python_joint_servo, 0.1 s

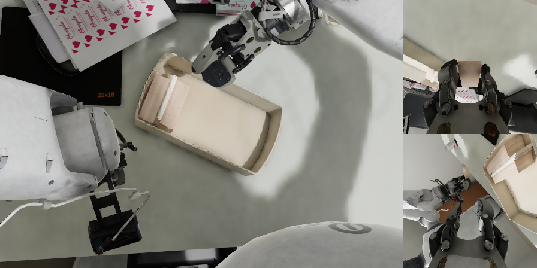R joints -13 -72 1 -56 51 11 78, 371 54 186, -50 73 -46, -5 -56 -83, 36. L joints -37 -49 71 -132 98 -30 -6, 223 222 106, -3 -10 -99, -25 96 -9, 49. Camera 146 206 876, 18 -20 -96, -5 -98 20
right.servo_j([-0.234, -1.263, 0.015, -0.980, 0.887, 0.197, 1.360])
right.gripper.move(0.036)
left.servo_j([-0.640, -0.862, 1.239, -2.297, 1.715, -0.522, -0.100])
left.gripper.move(0.049)

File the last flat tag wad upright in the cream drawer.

left.servo_j([-0.854, -0.743, 1.276, -2.295, 1.797, -0.459, 0.166])
left.gripper.move(0.032)
